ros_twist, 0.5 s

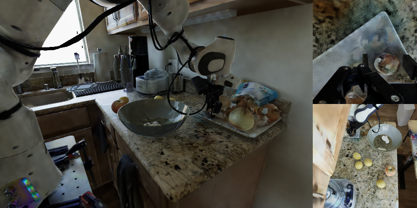R 716 -57 29, 11 17 -98, 55 81 21, 59. Camera 112 -474 348, 52 77 -36, 82 -57 -3

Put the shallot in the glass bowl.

twist: {linear: {x: 0.000, y: 0.000, z: 0.000}, angular: {x: 0.00, y: 0.00, z: 0.00}}
gripper: {position: 0.058}
